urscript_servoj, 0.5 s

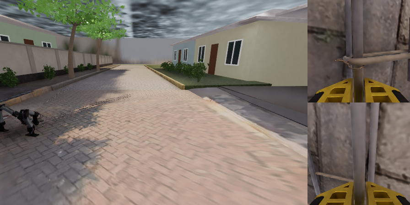R joints 28 68 39 -44 -11 45, 191 -171 68, 17 30 -94, -24 -91 -34, 8. L joints -67 94 55 -23 -6 -55, 161 -36 66, 28 -40 -87, -25 -91 33, 8. Camera -1555 -2605 1122, 93 22 -28, 23 -97 0
servoj([0.4967, 1.1820, 0.6867, -0.7717, -0.1862, 0.7923]) # right
rq_move(232) # right
servoj([-1.1771, 1.6438, 0.9637, -0.3938, -0.1034, -0.9524]) # left
rq_move(232) # left

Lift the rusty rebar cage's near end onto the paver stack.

servoj([0.5595, 1.1493, 0.9307, -0.9737, -0.1698, 0.8931]) # right
rq_move(255) # right
servoj([-1.1512, 1.4583, 1.0799, -0.6390, -0.0615, -0.9048]) # left
rq_move(255) # left
